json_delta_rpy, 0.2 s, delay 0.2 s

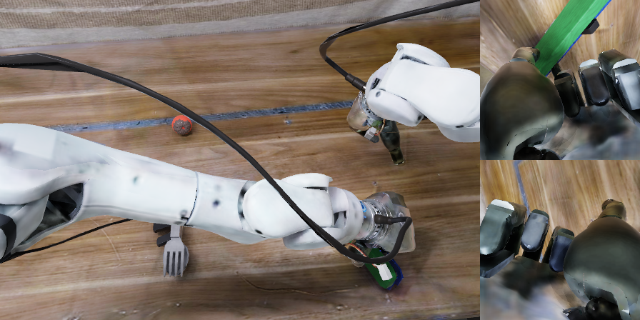R 525 -297 145, -13 -57 -81, -93 -22 30, 62, tips -18 -124 248, -16 -198 249, 5 -144 145, 30 -140 147, 46 -147 132. L 369 -233 71, 26 9 -96, 32 -95 -1, 24, tips -45 147 233, -43 180 231, -22 150 141, 1 149 140, 15 160 128. Camera 29 42 881, 57 -9 -82, -15 -99 0

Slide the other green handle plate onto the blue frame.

{"right": {"grip": 0.68}, "left": {"position": {"x": 0.0, "y": 0.6, "z": -2.3}, "rotation": {"roll": 0.1, "pitch": 0.1, "yaw": 0.1}, "grip": 0.27}}
